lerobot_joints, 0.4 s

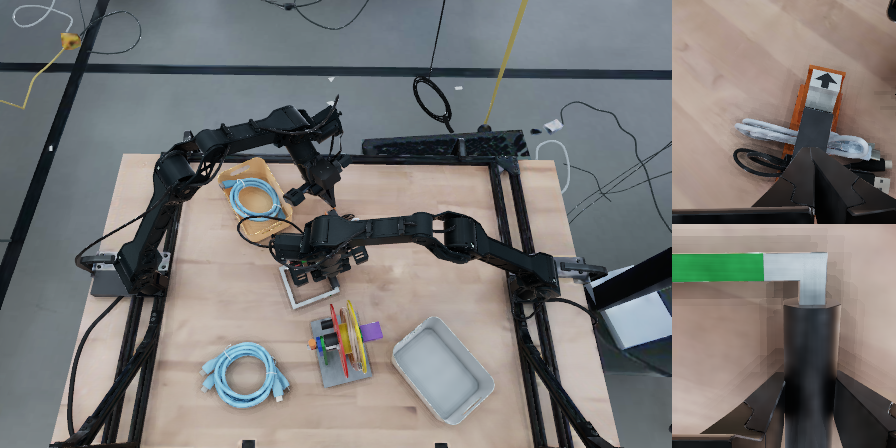R joints -3 145 124 -70 3 65, 36 21 22, 5 -3 -100, 37 -93 5, 20. L joints 37 131 108 -61 39 81, 184 19 102, -47 -44 -76, -69 73 0, 0. Camera -301 6 1029, 42 0 -91, 1 -100 0
{"right_j1.pos": -3.0, "right_j2.pos": 144.9, "right_j3.pos": 123.6, "right_j4.pos": -70.3, "right_j5.pos": 2.7, "right_j6.pos": 65.1, "right_grip.pos": 25, "left_j1.pos": 36.6, "left_j2.pos": 130.9, "left_j3.pos": 108.0, "left_j4.pos": -61.4, "left_j5.pos": 39.4, "left_j6.pos": 81.3, "left_grip.pos": 0}

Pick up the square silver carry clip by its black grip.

{"right_j1.pos": 3.0, "right_j2.pos": 135.4, "right_j3.pos": 124.3, "right_j4.pos": -72.2, "right_j5.pos": 23.5, "right_j6.pos": 50.0, "right_grip.pos": 0, "left_j1.pos": 36.6, "left_j2.pos": 130.9, "left_j3.pos": 108.0, "left_j4.pos": -61.4, "left_j5.pos": 39.4, "left_j6.pos": 81.3, "left_grip.pos": 0}
